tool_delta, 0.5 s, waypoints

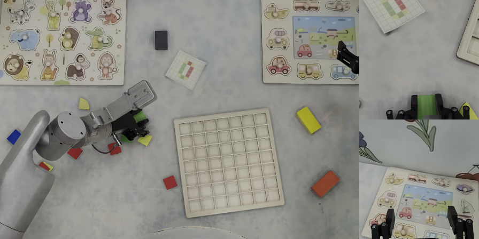R 352 817 304, -20 55 81, 97 1 24, 71. L -93 1005 197, 49 82 31, 53 0 -85, 23. Camera 1019, 0 98 19, 100 0 0

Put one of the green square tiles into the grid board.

L503500494500500500497
